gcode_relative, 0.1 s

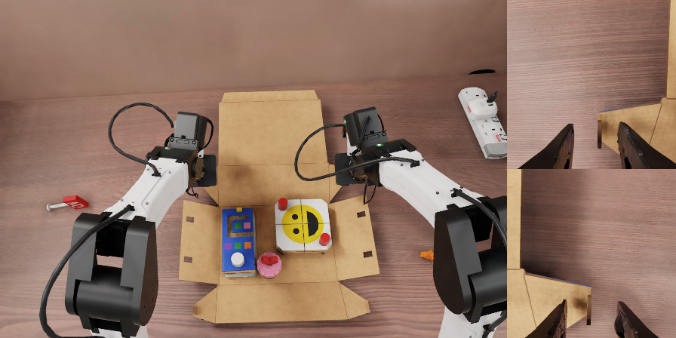R 460 -173 63, 42 -2 -91, 1 -100 3, 29. L 469 177 68, 43 2 -90, 0 -100 -3, 30. Camera 10 55 898, 49 -1 -87, -4 -100 -1

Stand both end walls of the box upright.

T1 G91 G1 X-1.3 Y1.9 Z9.3 A-0.7 B-0.7 C-0.7 S30.1
T2 G91 G1 X-2.3 Y-1.7 Z9.2 A0.6 B-0.4 C0.7 S30.3
